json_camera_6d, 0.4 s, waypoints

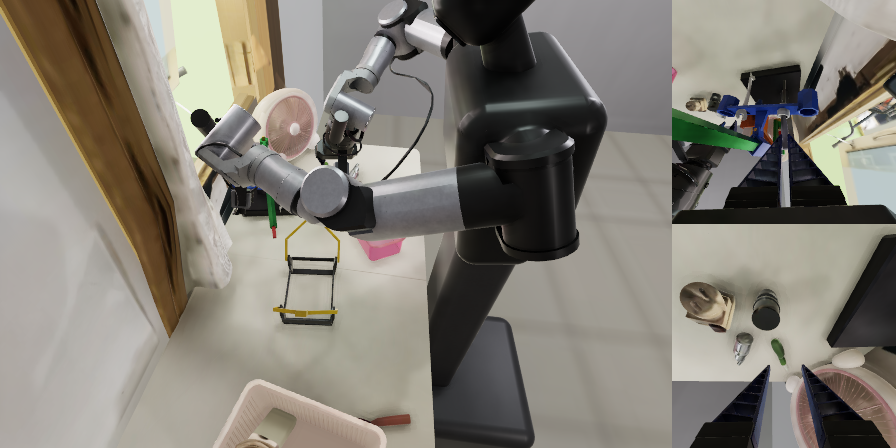R -16 -189 1221, -15 41 90, -98 4 -18, 47. L -221 -136 993, -7 11 99, -100 -7 -6, 10. Camera 828, 1 -70 -71
{"right": {"position": [-0.016, -0.189, 1.221], "rotation": [0.106, 0.911, -0.399, -0.983, 0.037, -0.177], "gripper": 0.047}, "left": {"position": [-0.221, -0.136, 0.993], "rotation": [-0.060, 0.991, -0.119, -0.996, -0.068, -0.062], "gripper": 0.010}}

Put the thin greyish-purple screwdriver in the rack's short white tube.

{"right": {"position": [-0.004, -0.190, 1.237], "rotation": [0.251, 0.910, -0.329, -0.960, 0.190, -0.205], "gripper": 0.047}, "left": {"position": [-0.221, -0.136, 0.993], "rotation": [-0.062, 0.991, -0.119, -0.995, -0.070, -0.065], "gripper": 0.000}}
